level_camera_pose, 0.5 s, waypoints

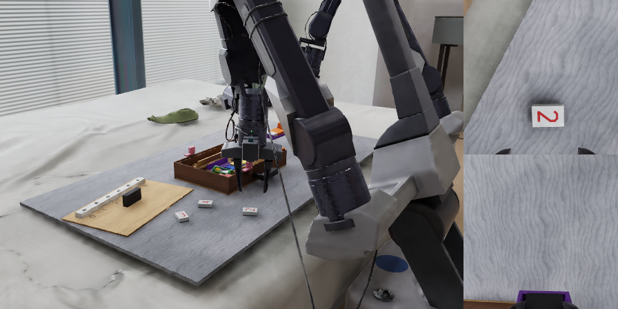R 185 309 1231, -22 96 -16, 78 7 -62, 26. L 42 359 861, 0 100 0, -99 0 10, 46. Camera 436, 0 32 95, 100 0 0
R546577558478596484578507438026 L510590465500600500401500510046

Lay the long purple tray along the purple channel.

R509581543475596486579512440000
